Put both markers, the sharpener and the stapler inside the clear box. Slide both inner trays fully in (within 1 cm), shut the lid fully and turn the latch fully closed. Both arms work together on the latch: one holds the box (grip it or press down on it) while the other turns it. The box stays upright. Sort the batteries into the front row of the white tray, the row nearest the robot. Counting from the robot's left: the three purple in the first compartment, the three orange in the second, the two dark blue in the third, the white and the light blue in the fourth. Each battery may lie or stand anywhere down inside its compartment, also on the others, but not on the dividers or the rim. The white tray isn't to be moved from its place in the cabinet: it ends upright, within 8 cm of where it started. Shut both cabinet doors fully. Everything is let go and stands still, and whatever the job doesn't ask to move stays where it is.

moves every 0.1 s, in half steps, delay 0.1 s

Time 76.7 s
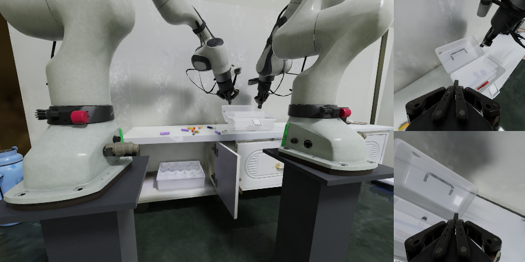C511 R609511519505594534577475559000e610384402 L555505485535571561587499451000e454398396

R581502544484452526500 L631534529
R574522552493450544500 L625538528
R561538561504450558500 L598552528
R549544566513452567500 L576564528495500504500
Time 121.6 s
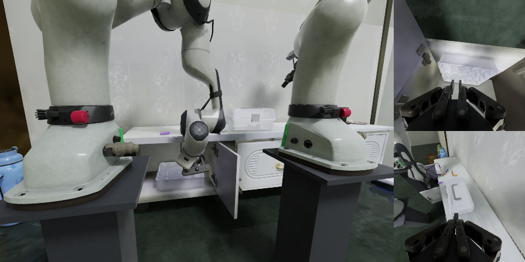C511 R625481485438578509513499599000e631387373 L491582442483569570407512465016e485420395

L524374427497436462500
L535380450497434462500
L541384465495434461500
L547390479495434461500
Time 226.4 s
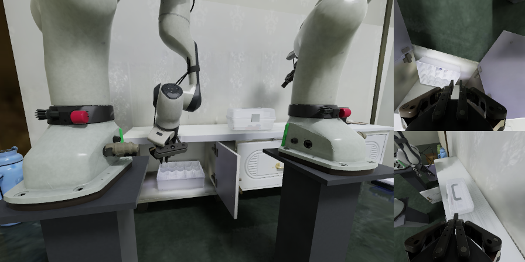C511 R625481485438578509513499599000e631387373 L457566418477589540416502446020e467396386

L337390481478454473500e316408443
L334392477487456473500
L338394470493458474500
L346404454493456474500
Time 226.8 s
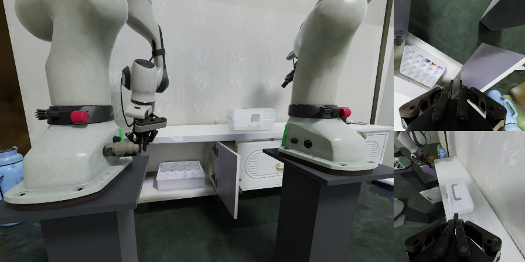C511 R625481485438578509513499599000e631387373 L433552413482596521433504426020e443385380

L351416439493454474500
L378466421487456477500
L401512408478456482500
L434562414475466487500
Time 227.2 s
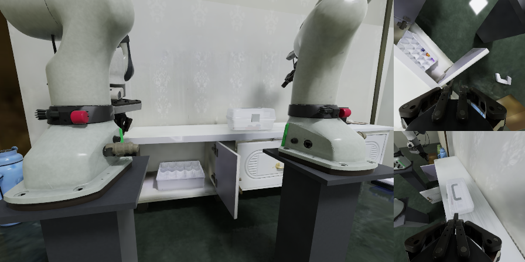C511 R625481485438578509513499599000e631387373 L416543403492599511456506411020e427381373

L456600423473476491500e398566585
L475618444478488495500e392580595
L480624465481492497500
L486614484488496498500
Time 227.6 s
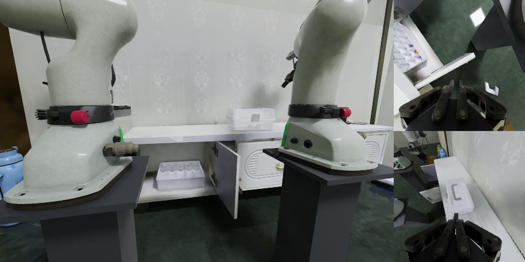C511 R625481485438578509513499599000e631387373 L412555391496600500466498406020e415387379

L490604502494500499500
L490574511
L486548513
L482528513
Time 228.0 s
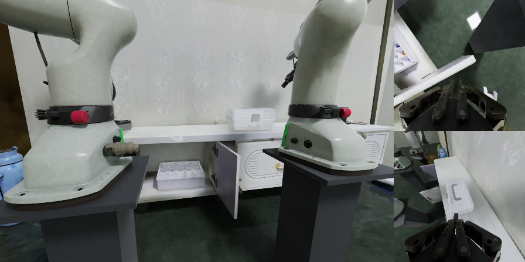C511 R625481485438578509513499599000e631387373 L413566389497600495466495406020e406395387

L478516516
L479512514
L484510510
L489510503
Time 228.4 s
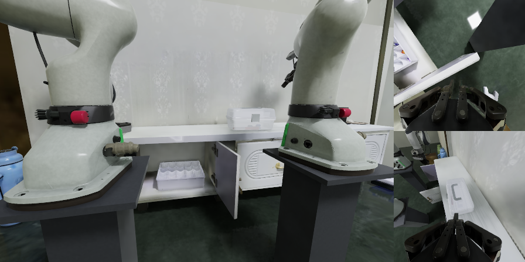C511 R625481485438578509513499599000e631387373 L411566392496600497467496406020e405397388

L496508498
L501506498
L503504499
hold
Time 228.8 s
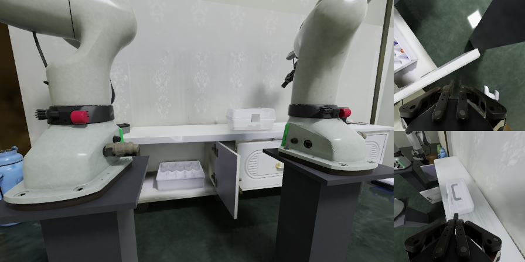C511 R625481485438578509513499599000e631387373 L411568391496600497466496406020e404397388

hold
hold
hold
L518498505500502500480
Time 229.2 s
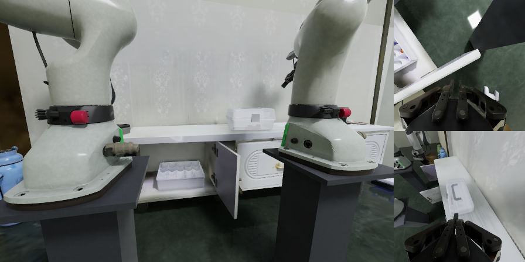C511 R625481485438578509513499599000e631387373 L411568391496600497467496406020e404398388

L537498508501502498480
L552498513503504499481
L562498514503506499500
L570498513504510500500
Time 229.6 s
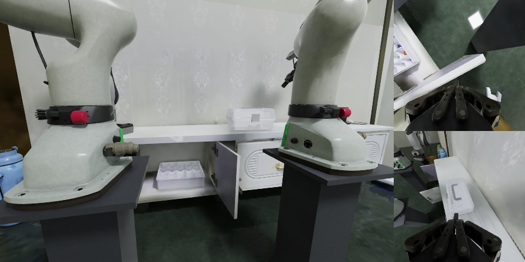C511 R625481485438578509513499599000e631387373 L416568394497600499465498407000e405398389

L574498514506512501500e518494505
L578498520508514502500e517494502
L577498522512516504500
L577498529515518506500
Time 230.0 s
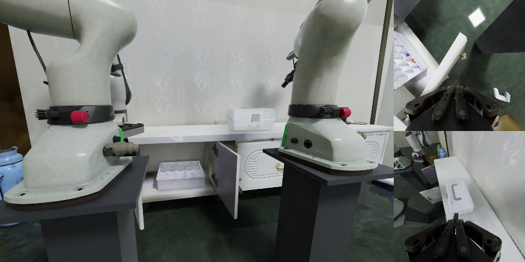C511 R625481485438578509513499599000e631387373 L427568400498600505456503410000e408398391

L577500533519522507500
L575502543523526512500
L571504550528530515500
L565510558535534520500
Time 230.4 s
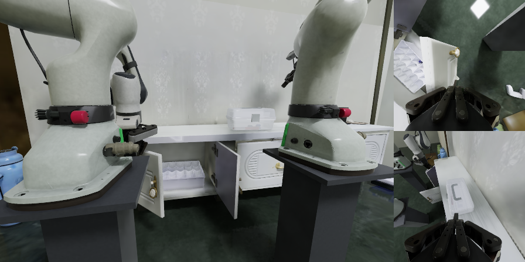C511 R625481485438578509513499599000e631387373 L438569409494598518445512418000e412398393

L562512563539538525500
L555518567543540529500
L548520568545540530500e554544557
L536524566544536532500e554556562
